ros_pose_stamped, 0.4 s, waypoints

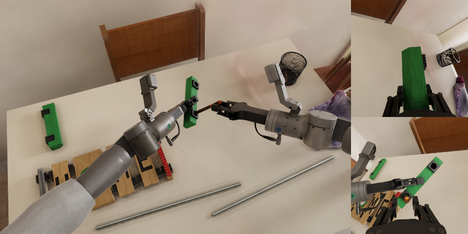R 480 -232 189, 71 64 -29, 46 -74 -50, 27. L 567 -182 116, 56 -71 -43, -28 -65 71, 40. Camera 121 20 811, 50 -18 -85, -33 -94 0
right_pose: {position: {x: 0.4795, y: -0.2317, z: 0.1889}, orientation: {x: -0.799, y: -0.074, z: -0.479, w: 0.356}}
right_gripper: {position: 0.0272}
left_pose: {position: {x: 0.5670, y: -0.1819, z: 0.1161}, orientation: {x: 0.847, y: 0.000, z: 0.329, w: 0.418}}
left_gripper: {position: 0.0400}

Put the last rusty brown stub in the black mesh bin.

right_pose: {position: {x: 0.4878, y: -0.2246, z: 0.1838}, orientation: {x: -0.800, y: -0.071, z: -0.478, w: 0.355}}
right_gripper: {position: 0.0271}
left_pose: {position: {x: 0.5669, y: -0.1817, z: 0.1161}, orientation: {x: 0.847, y: -0.001, z: 0.329, w: 0.418}}
left_gripper: {position: 0.0000}
